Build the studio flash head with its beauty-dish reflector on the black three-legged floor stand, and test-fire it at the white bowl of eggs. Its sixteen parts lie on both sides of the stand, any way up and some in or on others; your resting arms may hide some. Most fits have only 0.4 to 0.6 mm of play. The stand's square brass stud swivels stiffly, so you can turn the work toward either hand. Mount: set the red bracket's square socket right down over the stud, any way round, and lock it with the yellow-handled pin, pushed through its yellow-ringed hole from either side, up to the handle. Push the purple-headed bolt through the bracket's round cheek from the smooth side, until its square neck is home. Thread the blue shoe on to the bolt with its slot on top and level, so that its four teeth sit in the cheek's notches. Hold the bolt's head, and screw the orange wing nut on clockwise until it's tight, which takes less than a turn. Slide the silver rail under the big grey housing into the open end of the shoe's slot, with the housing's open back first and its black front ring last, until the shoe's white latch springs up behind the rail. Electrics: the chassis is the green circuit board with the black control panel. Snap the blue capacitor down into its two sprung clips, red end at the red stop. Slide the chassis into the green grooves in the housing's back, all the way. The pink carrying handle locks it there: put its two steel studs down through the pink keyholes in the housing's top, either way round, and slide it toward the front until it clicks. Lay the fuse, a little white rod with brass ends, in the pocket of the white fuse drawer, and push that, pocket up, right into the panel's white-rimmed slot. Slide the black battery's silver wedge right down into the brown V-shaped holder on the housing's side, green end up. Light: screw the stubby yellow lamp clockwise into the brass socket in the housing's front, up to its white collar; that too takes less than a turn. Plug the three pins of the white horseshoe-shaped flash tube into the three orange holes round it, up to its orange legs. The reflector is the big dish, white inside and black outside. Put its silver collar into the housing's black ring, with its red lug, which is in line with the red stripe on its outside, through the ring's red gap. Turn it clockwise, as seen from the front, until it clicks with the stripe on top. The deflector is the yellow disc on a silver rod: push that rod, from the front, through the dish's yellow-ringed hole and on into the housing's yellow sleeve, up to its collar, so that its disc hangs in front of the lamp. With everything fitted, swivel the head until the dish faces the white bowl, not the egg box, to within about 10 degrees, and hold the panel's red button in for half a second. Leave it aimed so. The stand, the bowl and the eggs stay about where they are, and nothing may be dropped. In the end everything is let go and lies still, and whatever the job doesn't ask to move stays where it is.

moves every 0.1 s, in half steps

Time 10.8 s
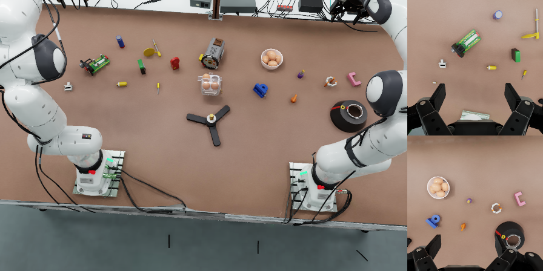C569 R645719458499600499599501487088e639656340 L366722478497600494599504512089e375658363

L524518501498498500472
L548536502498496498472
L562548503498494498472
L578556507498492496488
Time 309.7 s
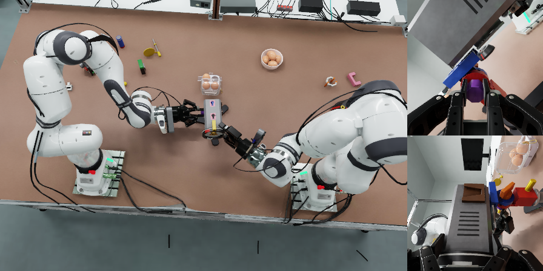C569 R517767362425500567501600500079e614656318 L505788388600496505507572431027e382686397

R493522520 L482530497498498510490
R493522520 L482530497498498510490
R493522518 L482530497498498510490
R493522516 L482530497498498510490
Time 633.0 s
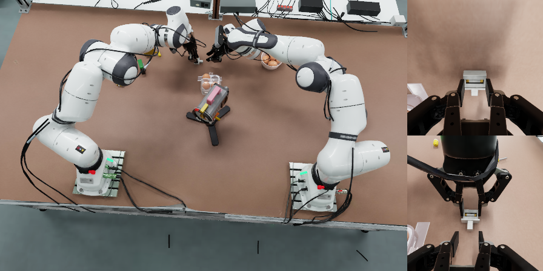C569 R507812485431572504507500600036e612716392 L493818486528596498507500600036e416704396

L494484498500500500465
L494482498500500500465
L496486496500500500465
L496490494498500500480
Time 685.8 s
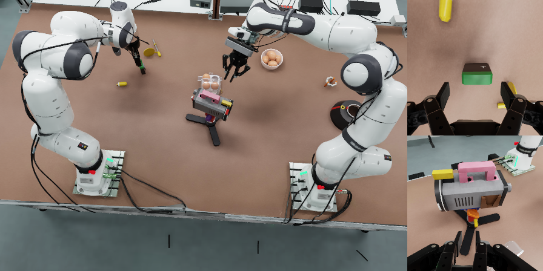C569 R529764416462571440415499553026e630675372 L416799469500600500470500595079e392666374

L509512514
L506506508
L506500500
L504496496
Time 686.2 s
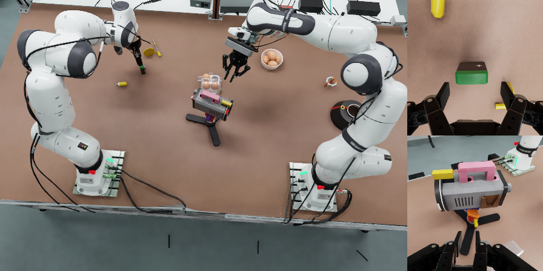C569 R529764416462571440415499553026e630675372 L417801471500600500470500595079e393667376

L502494492
L502494490
L502494490
L500494492
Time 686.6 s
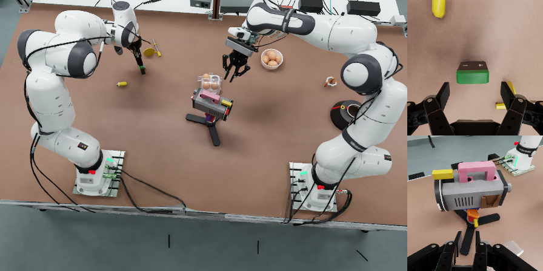C569 R529764416462571440415499553026e630675372 L417801471500600499470500596079e393667376

L500494494
L498492496
L498492496
L498492496
L498494496
L498496496
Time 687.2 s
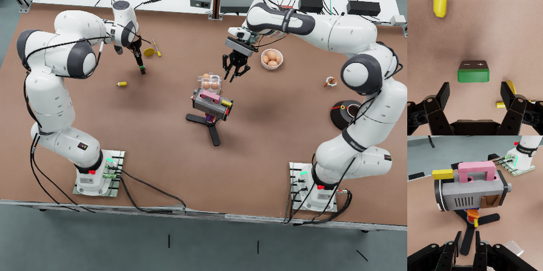C569 R529764416462571440415499553026e630675372 L417800471500600499471501596079e393667376

L498500496
L496502496
L496502496
L498502496
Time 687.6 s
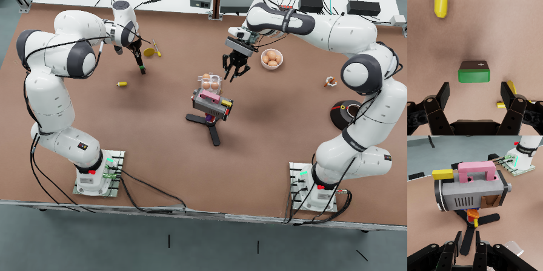C569 R529764416462571440415499553026e630675372 L417800470500600499471501596079e393667375

hold
hold
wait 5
L500518502
L500534502
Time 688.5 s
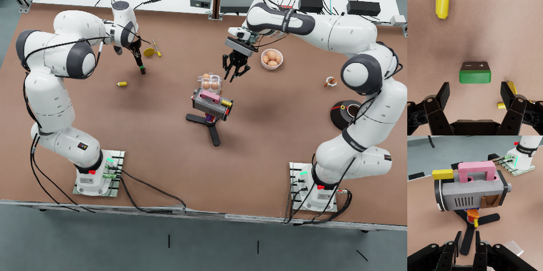C569 R529764416462571440415499553026e630675372 L417801470500600499470501596079e392667375

L500546504
L502554506
L504556510
L504546512
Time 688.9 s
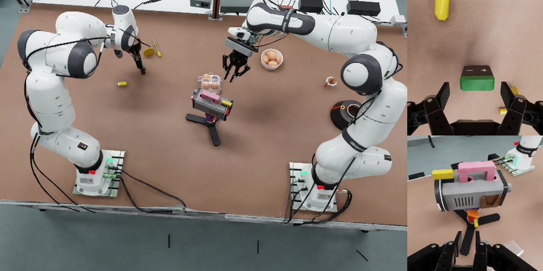C569 R529764416462571440415499553026e630675372 L416805468500600499470501595079e393668376

L507542514
L509538514
L509538514
L509540514
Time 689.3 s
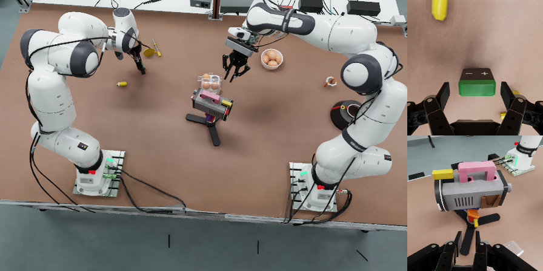C569 R529764416462571440415499553026e630675372 L416808469499600499469500595079e394669378

L509540514
L511538514
L511532514
L511526514
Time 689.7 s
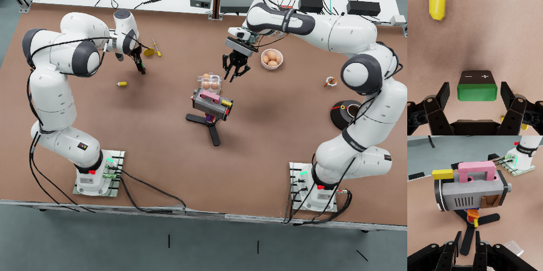C569 R529764416462571440415499553026e630675372 L415810468499600499469500595079e394670379

L511522514
L511520514
L511518514
L509516514
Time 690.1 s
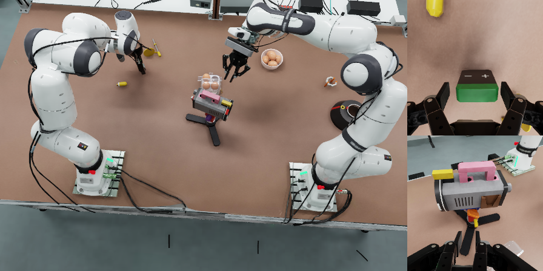C569 R529764416462571440415499553026e630675372 L417812469500600499470500595079e395671380

L504510512
L500504508
L496498504
L496494500
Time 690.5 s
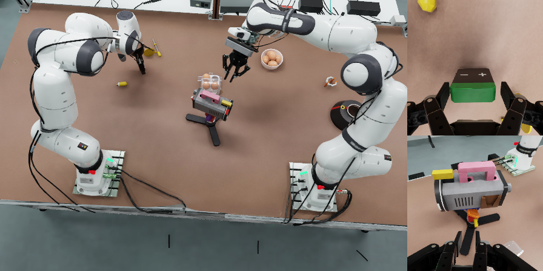C569 R529764416462571440415499553026e630675372 L417814471500600500470500596079e395673382

L496494496
L498494494
L498496494
L500494494
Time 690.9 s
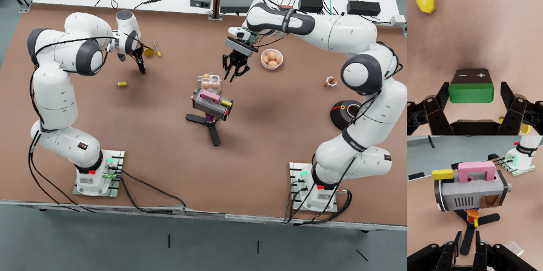C569 R529764416462571440415499553026e630675372 L417813471500600500470500595079e395673382

L500494494
L500494494
L498494494
L498494494
L498494494
L498496494
L498496494
L498498492
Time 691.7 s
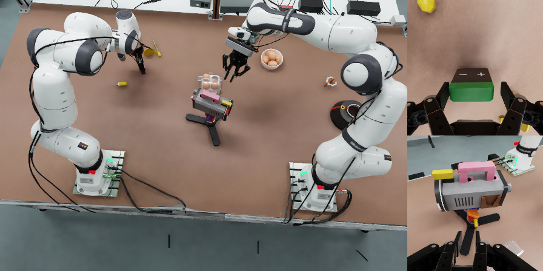C569 R529764416462571440415499553026e630675372 L417813471500600500470500595079e395672382

L498498494
L498500496
hold
hold
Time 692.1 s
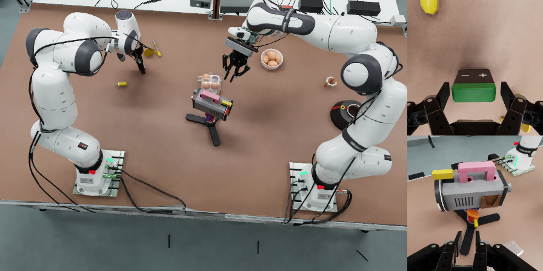C569 R529764416462571440415499553026e630675372 L417813470500600499470501595079e395672381

L500500500500498500460
L500500500500498500460
L500500500500498500460
L500500500500498500460
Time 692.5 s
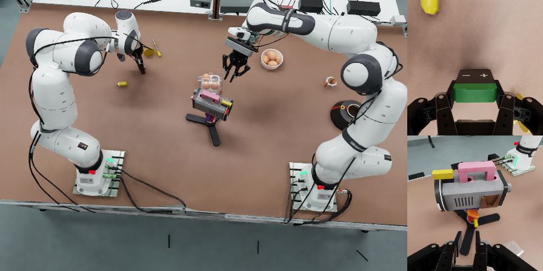C569 R529764416462571440415499553026e630675372 L417813470500600499470501595059e395672381

L500500502500498500460
L500500502500498500460
L500500502500498500460
hold
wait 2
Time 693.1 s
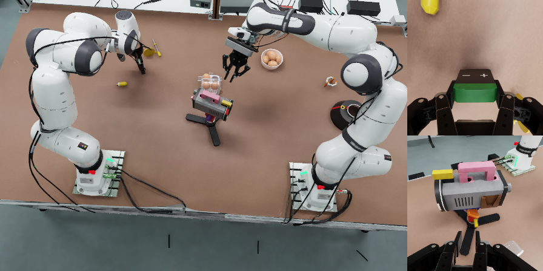C569 R529764416462571440415499553026e630675372 L417813470500600499470501595059e395672381

hold
hold
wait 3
R496516492496516506500 L500478502
R491532486492530510500 L500456502
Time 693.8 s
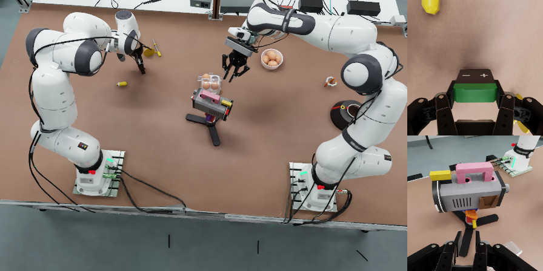C569 R528764416458569441417498556026e630674371 L417812470500600499469501595059e395671381

R495548478489540514500 L504436500500512500490
R505556472487544515500 L504422498502526500490
R509554470487544515500 L512418492502542502490
R509550470487542513500 L519420483502552502490
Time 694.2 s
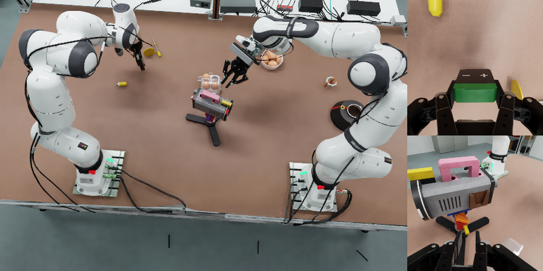C569 R526772414439559447433496574026e635673370 L419802470501600499479501598059e393668376

R507542472486536511500 L531422473502558504490
R503536474488532510500 L539424464502560504490
R501520482492520506500 L527446469502546504490
R499514486494516506500 L529448465502544504490
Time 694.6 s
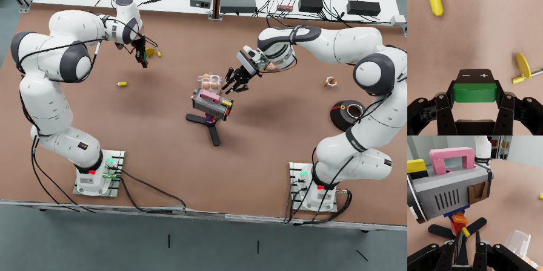C569 R527779410427551454446499584026e638672369 L425792466502600498503502600059e391663370

R496510490494514506500 L531448463502544506490
R494506492496514508500 L529454467502542506490
R494508492496512508500 L538448462504542506490
R494508492496512508500 L544444458504544506490
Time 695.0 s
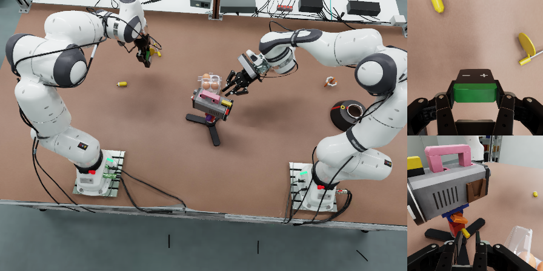C569 R526781409422548459454501589026e639671368 L431785461502600498521502598059e390661365

R492506492496510508500 L546446456504542506490
R492502494498506506500 L550444454504542506490
R492498498 L552442454504544504490
R490494500 L554442454504544504490
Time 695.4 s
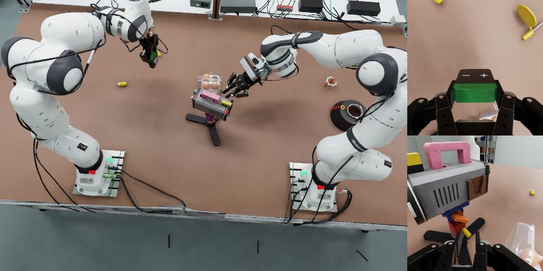C569 R527783408420546461457502590026e640671368 L441776454502600497538502592059e390658359

R488492502 L554444454504544506490
R488490502 L556444454506542506490
R488492502 L558444454506542506490
R490492502 L543458470506534504490
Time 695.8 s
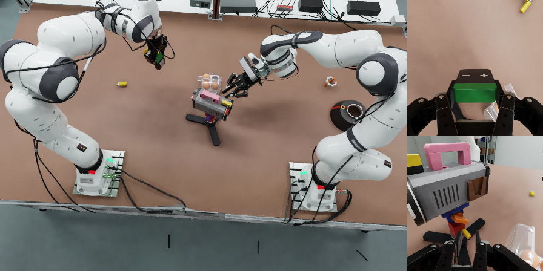C569 R526782408420546461457501590026e640671368 L450768446502600498554501584059e390656354

R492494504 L543458470506534504490
R494496506 L547458472504534504490
R496496506 L557452466504538506490
R496496506 L549460474504532504490
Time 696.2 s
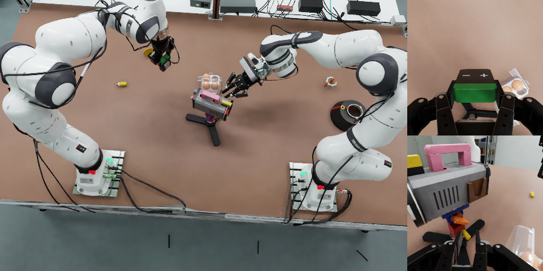C569 R526782408420546461457501590026e640671368 L458763440501600497566501575059e390656350

R496498506 L553458474506534504490
R496498504 L555458472506536504490
L561452467504538504490
L549460476504530504490
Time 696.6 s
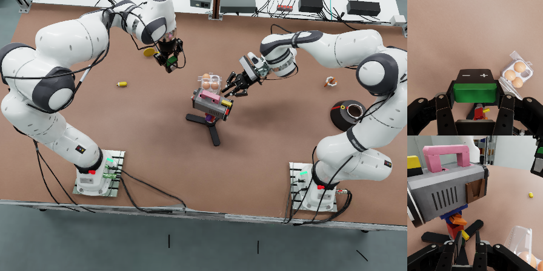C569 R526781409420545462457500590026e640671368 L466757434501600497576501565059e390655348

L553460476506532504490
L555460474506536504490
L563458467506540504490
L571454463506542504490
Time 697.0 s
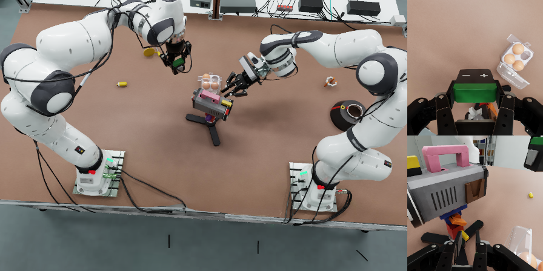C569 R525782409419545461457500590026e640672369 L475752427501600497585501552059e391655347

L574454461506544504490
L569458467506542504490
L571462469506544504490
L573466471506546504490
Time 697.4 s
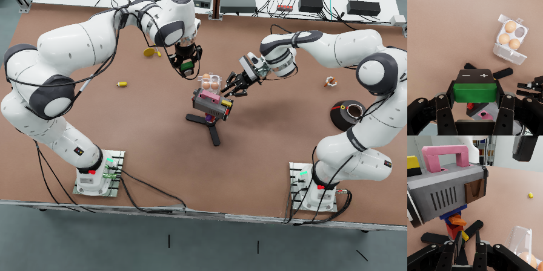C569 R525782409419545461457500590026e640672369 L485745419501600497594500535059e393655345

L565476479506542504490
L571482479504546504490
L579486477504550504490
L566494491504540504490
